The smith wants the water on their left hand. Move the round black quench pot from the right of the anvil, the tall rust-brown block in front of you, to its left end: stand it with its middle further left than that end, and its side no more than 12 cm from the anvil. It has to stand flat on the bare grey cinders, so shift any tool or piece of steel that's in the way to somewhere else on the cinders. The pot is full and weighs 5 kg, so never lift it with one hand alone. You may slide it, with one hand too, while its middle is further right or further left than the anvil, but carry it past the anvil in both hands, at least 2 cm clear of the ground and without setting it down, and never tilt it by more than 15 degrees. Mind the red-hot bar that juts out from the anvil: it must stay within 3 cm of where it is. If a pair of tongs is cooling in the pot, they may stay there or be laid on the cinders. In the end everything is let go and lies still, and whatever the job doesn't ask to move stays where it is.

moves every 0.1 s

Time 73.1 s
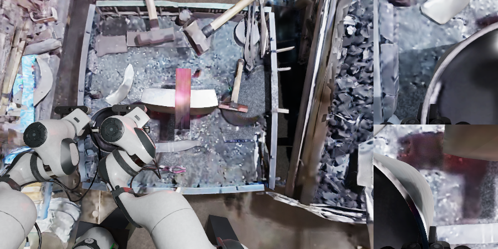C586 R450742263498600506600502501006e517625173 L401741263502599510600498503008e410595175

R487534505 L507488517502503500492
R487534505 L506488517502503500492
R486534505 L506488517502502500492
R486534505 L506488517502502500492
R486534505 L506488517502502500492
R486534505 L506488517502502500492
R486534505 L506488517502502500492
R486534505 L506488517502502500492
R486534505 L506488517502502500492
R482538506 L502493519502503500492
R479542508 L499498521502503500492
R477547509 L497505523502503500492
R475552509 L495511525501503500492
R478555507 L498516525501503500492
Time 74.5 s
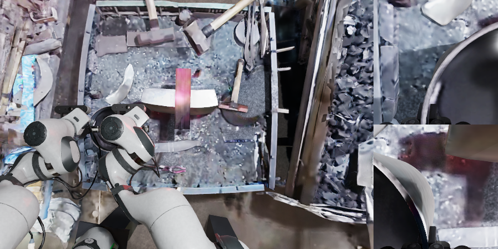C586 R448745264497600506600503502006e516628174 L400745265503599510600497503008e411596178

R481557504 L502519523501504501492
R483552502498502500494 L505516522501503501492
R484547500 L506512521501503501492
R484541499 L507508520501503500492
R484537499 L506504520502503500492
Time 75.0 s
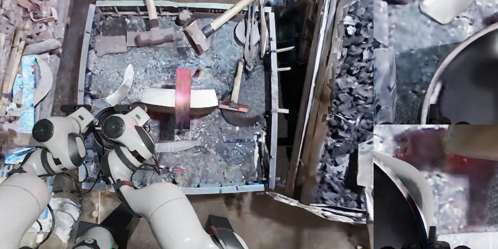C586 R448753264498600505600501501006e515633176 L400753266502600509600497501008e412601185

R483536499 L505503518502502500492
R483536499 L504503517
R483537498 L504504516
R483539497 L504505515
R483539497 L504506515
